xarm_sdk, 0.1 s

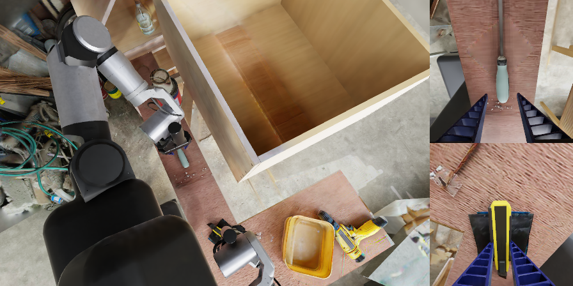R 192 -80 27, 1 0 -100, -89 -46 0, 26. L 167 300 79, 0 0 -100, 100 -1 0, 48. Camera 188 19 985, 13 26 -96, 90 -44 0
right.set_servo_cartesian([192.0, -80.4, 27.5, -179.7, -0.2, -62.8])
right.set_gripper_position(210)
left.set_servo_cartesian([166.9, 300.2, 78.9, -179.7, -0.2, 89.5])
left.set_gripper_position(393)

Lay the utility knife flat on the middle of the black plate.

right.set_servo_cartesian([191.0, -79.8, 24.6, -179.8, -0.1, -62.7])
right.set_gripper_position(84)
left.set_servo_cartesian([166.8, 300.2, 79.0, -179.7, -0.2, 89.6])
left.set_gripper_position(398)
